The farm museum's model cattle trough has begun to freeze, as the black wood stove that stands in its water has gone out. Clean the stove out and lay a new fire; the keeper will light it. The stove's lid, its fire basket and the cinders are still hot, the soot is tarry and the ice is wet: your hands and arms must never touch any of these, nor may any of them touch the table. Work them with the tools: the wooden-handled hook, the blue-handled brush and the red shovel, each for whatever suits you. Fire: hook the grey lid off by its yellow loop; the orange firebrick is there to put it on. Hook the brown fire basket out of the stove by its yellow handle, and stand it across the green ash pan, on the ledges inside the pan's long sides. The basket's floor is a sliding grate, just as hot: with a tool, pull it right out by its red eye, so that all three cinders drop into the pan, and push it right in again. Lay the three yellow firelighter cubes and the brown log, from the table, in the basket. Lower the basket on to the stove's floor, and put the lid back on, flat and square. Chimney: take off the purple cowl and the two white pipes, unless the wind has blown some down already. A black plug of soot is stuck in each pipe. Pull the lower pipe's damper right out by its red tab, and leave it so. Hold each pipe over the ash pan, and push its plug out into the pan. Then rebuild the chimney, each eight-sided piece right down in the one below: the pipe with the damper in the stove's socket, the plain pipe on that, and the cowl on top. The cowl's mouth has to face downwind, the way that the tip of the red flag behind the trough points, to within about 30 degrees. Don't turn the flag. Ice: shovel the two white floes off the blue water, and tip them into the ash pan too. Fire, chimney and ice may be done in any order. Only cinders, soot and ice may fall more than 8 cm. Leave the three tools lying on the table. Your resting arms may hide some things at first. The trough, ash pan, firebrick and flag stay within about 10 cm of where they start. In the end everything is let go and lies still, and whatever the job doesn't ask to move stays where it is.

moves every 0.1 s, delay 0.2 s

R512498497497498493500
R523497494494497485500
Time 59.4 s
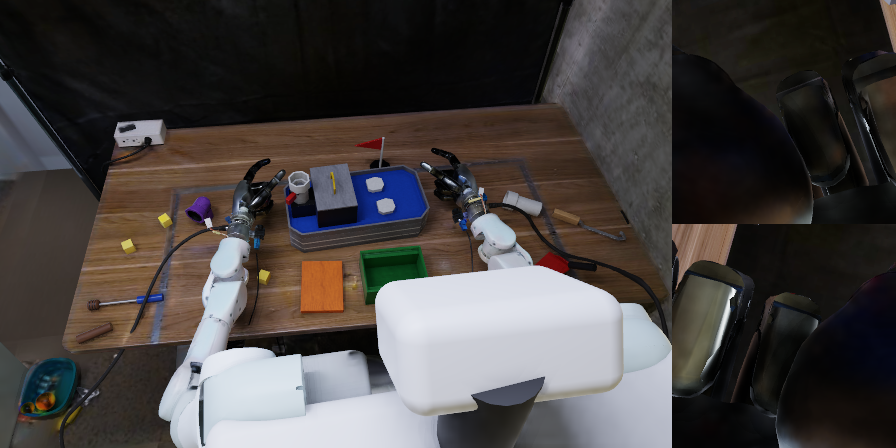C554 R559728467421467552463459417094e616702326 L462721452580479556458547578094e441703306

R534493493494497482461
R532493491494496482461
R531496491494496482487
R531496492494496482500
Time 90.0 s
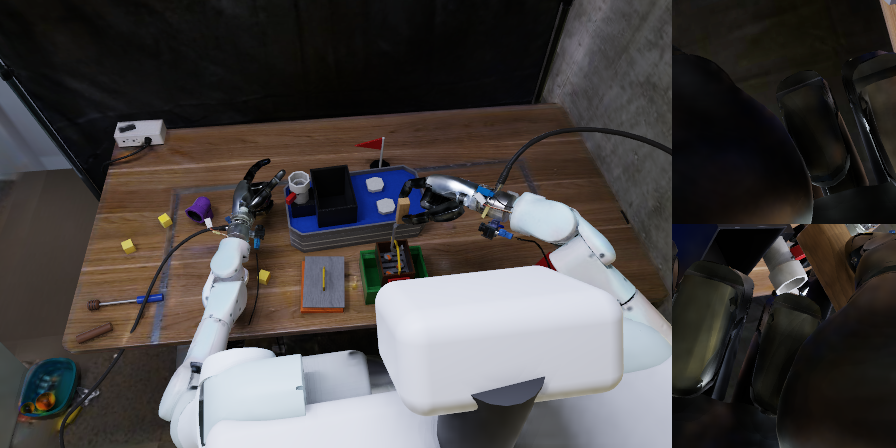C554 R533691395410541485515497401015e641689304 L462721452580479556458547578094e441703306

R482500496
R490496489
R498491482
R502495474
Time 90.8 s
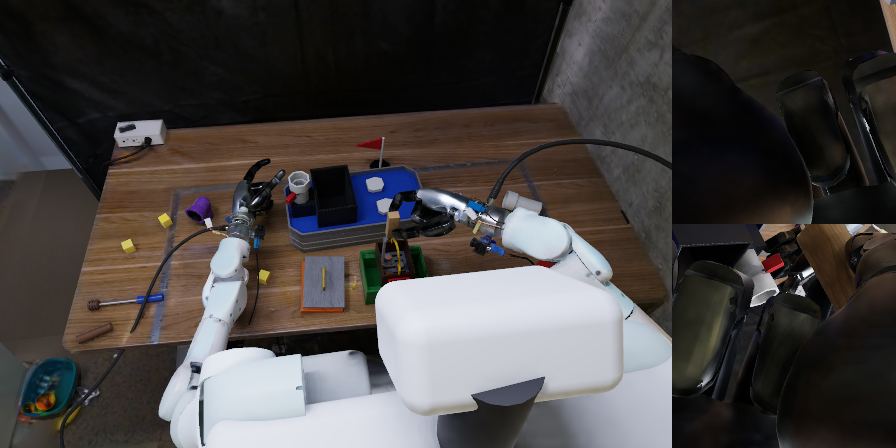C554 R528689384410541484516497401015e642689297 L462721452580479556458547578094e441703306

R509508488
R507507492
R506506496
R507506499
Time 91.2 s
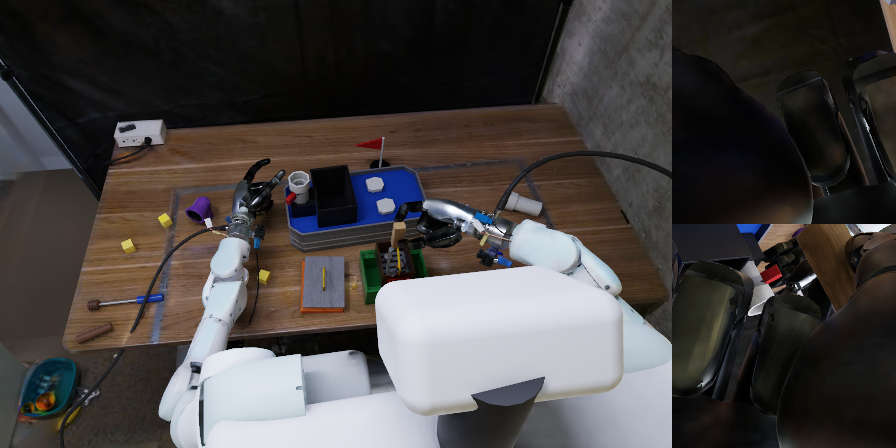C554 R531691380410541484516497401015e642688290 L462721452580479556458547578094e441703306

R508507501
R507507501
R507506501
R507506501
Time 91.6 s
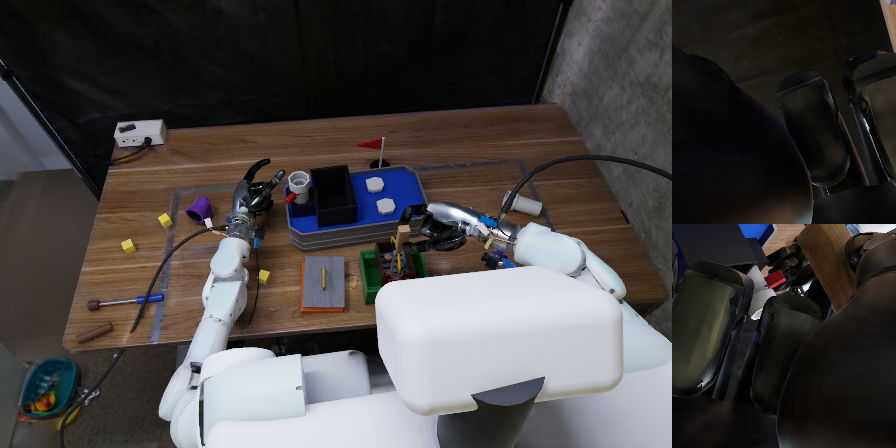C554 R533693380410541484516497401015e642687287 L462721452580479556458547578094e441703306

R505505501
R502503500
R500502499
R500502499
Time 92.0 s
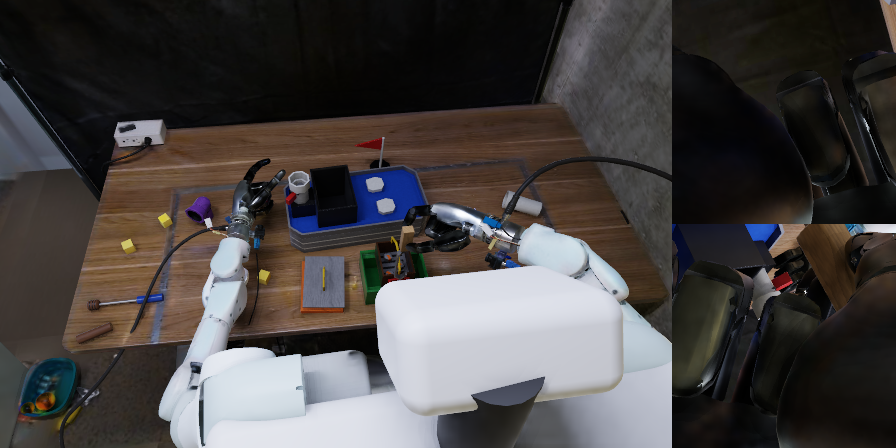C554 R535694381410541484516497401015e642687286 L462721452580479556458547578094e441703306

R500502499
R500502499
R500502499
hold
R501504499
R501506499
R501506500500499501490
R501506500
R501510500
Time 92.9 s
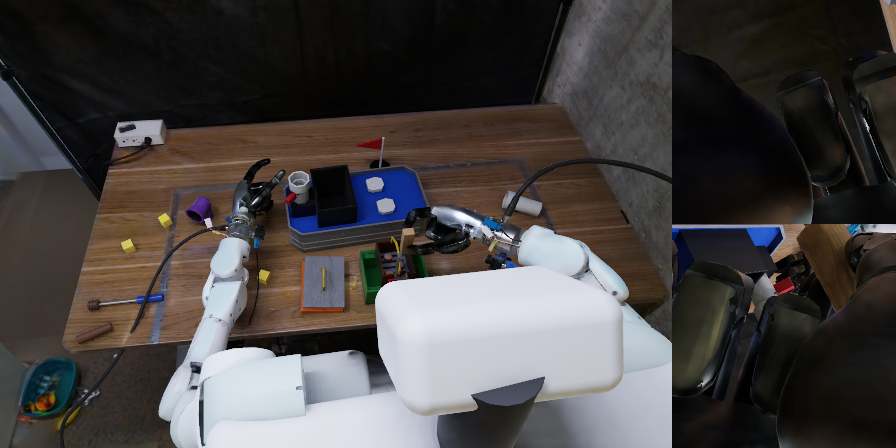C554 R535696380410540483517497401015e642687285 L462721452580479556458547578094e441703306

R500513500
R500514499
R500514499
R500509493
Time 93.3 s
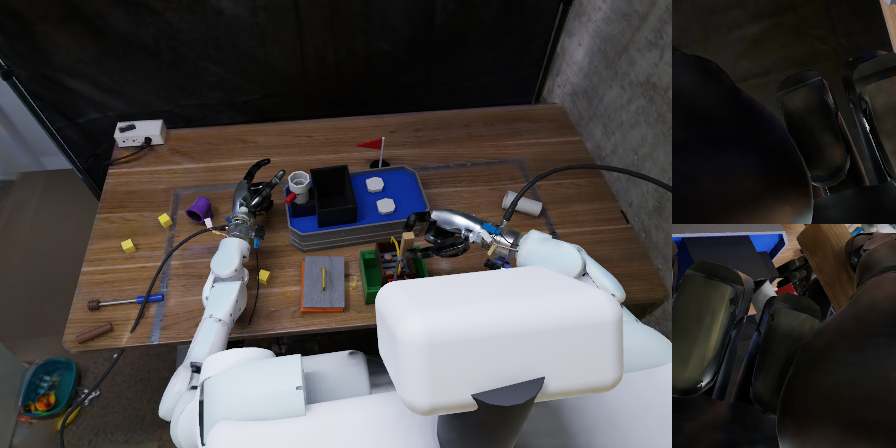C554 R535700381410540483517497401015e642687283 L462721452580479556458547578094e441703306

R501504487
R502500480
R502500475
R503500473
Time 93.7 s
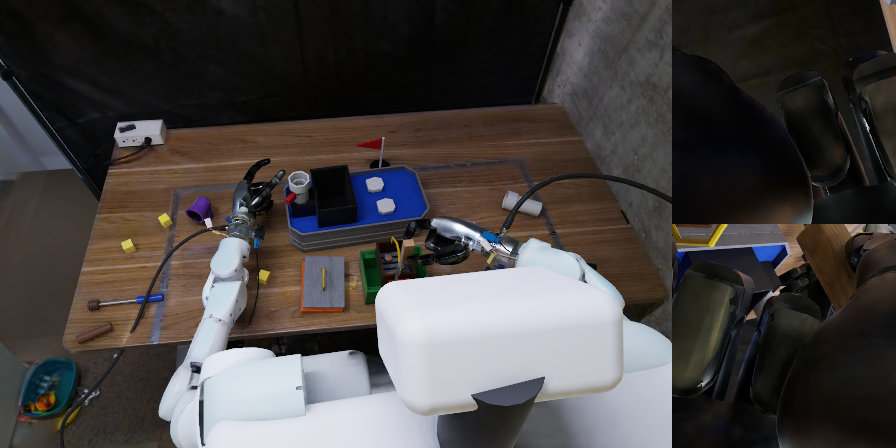C554 R536702376410540483517497401015e641685278 L462721452580479556458547578094e441703306

R503501472
R503501473
R503501476
R502501482
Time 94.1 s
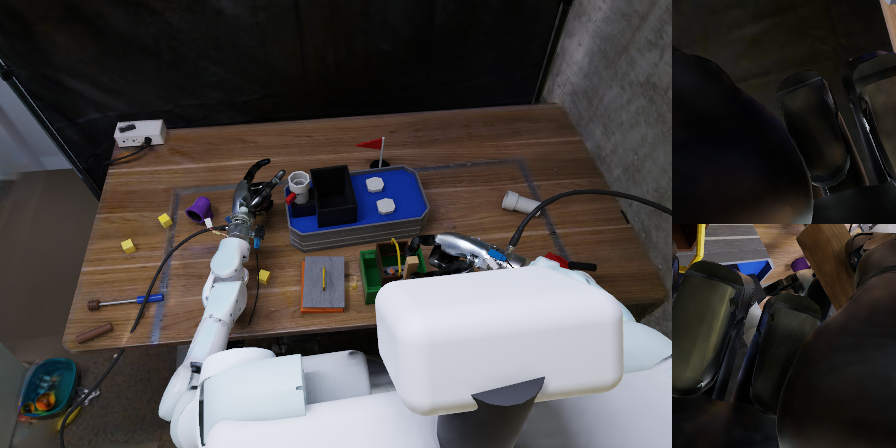C554 R537702365410540483517497402015e641680266 L462721452580479556458547578094e441703306

R502501485
R502500487
R501500489
R501500491
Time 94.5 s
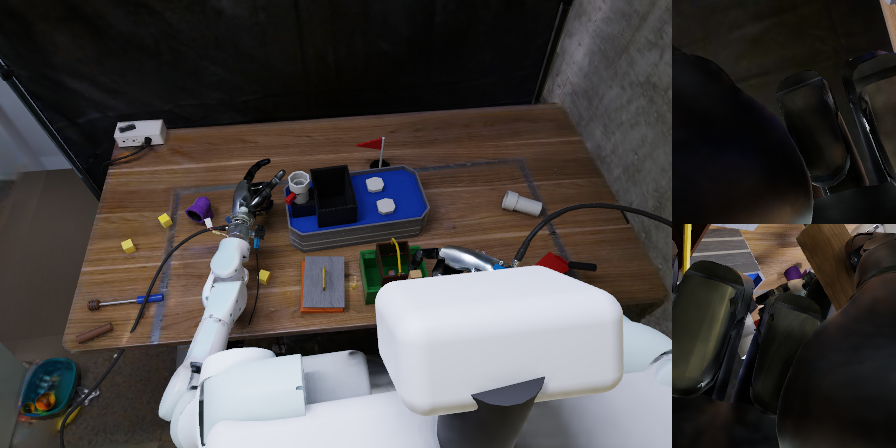C554 R537702360410540483517497402015e640677259 L462721452580479556458547578094e441703306

R501499491
R501499492
R501499492
R501500493
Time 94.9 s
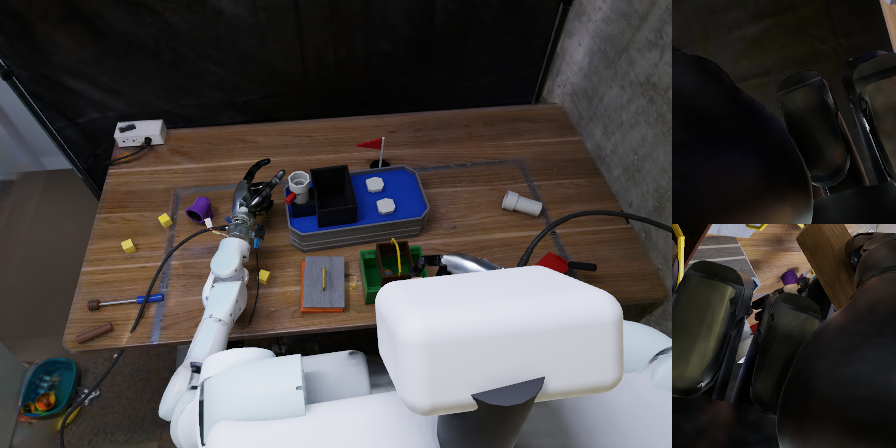C554 R538702356410540483517497402015e639674255 L462721452580479556458547578094e441703306

R500500496
R499500497
R499499498
R499499498
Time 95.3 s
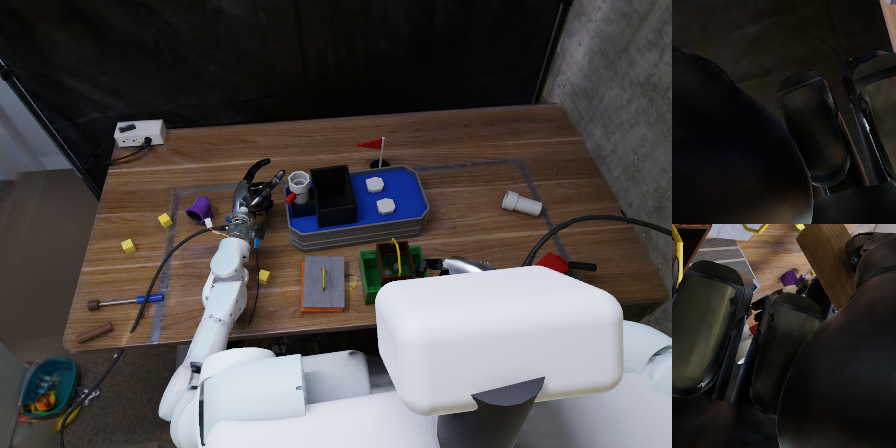C554 R538702355410540484516497401015e639672253 L462721452580479556458547578094e441703306

R499499498
R499499498
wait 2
R498500505
R498500512
R498499518
R498499522
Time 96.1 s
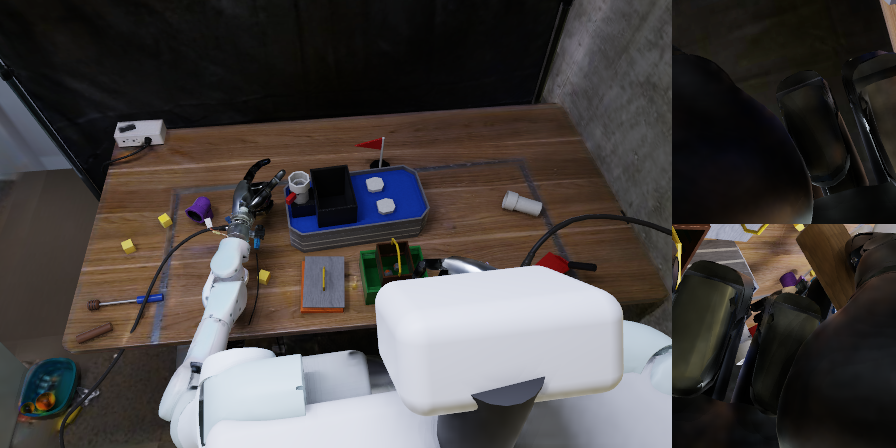C554 R538702356410540483517496402015e639674256 L462721452580479556458547578094e441703306

R497499526
R497498530
R497498531
R498497531
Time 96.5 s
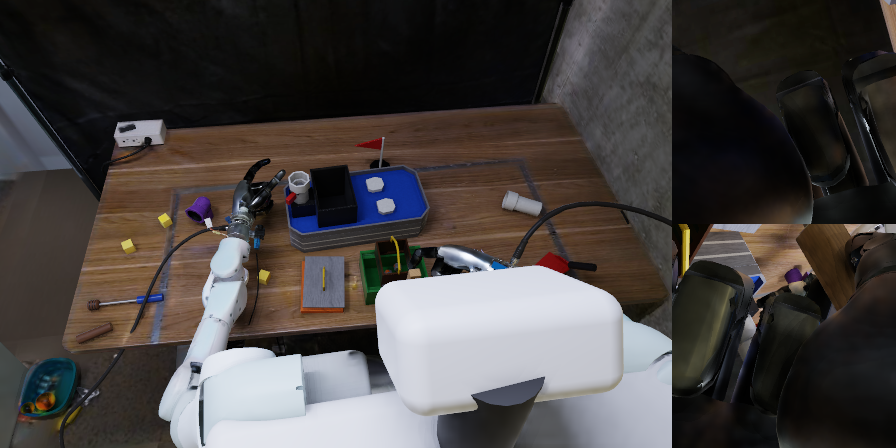C554 R537703365410540482517495402015e640680265 L462721452580479556458547578094e441703306

R498498530
R498498530
R498498525
R498497521
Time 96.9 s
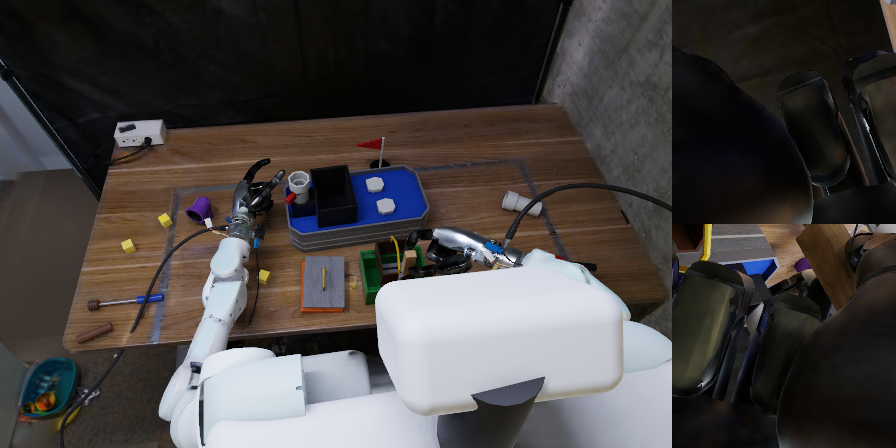C554 R536703376410540483517496402015e641686277 L462721452580479556458547578094e441703306

R499498517
R499499515
R500498508
R501496502
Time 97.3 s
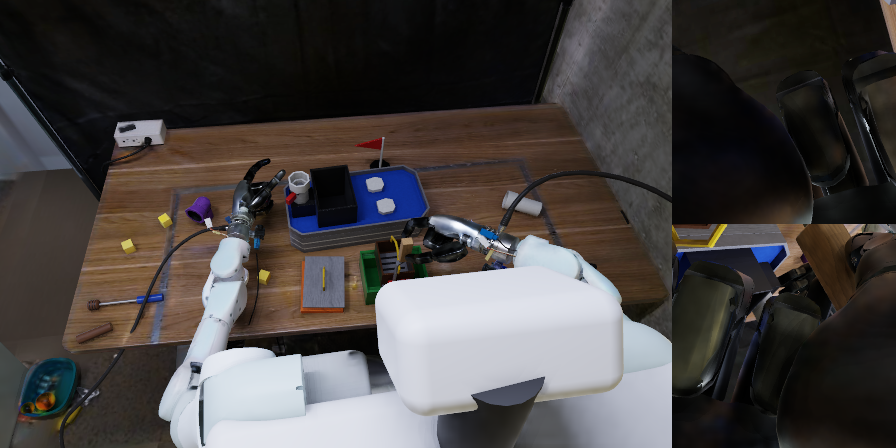C554 R535702381410540483517496402015e641687283 L462721452580479556458547578094e441703306

R501492500
R501488501
R501484501
R502481501
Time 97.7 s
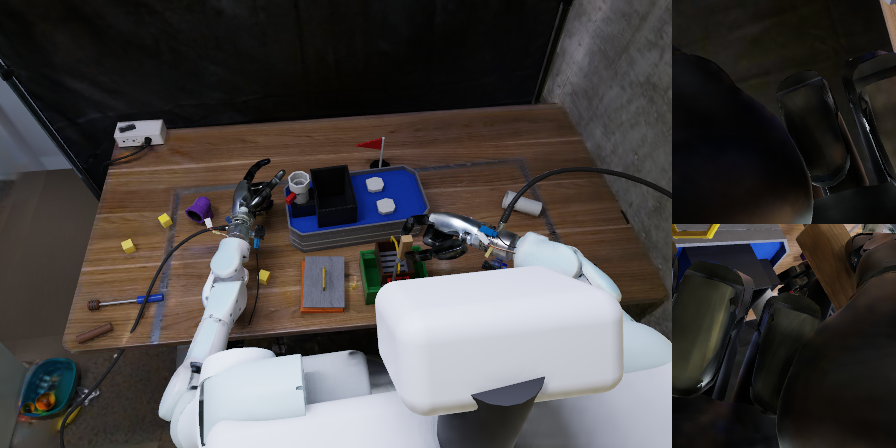C554 R535700380410540482518496402015e641688284 L462721452580479556458547578094e441703306

R502478500
R502477499
R501484500
R502493503
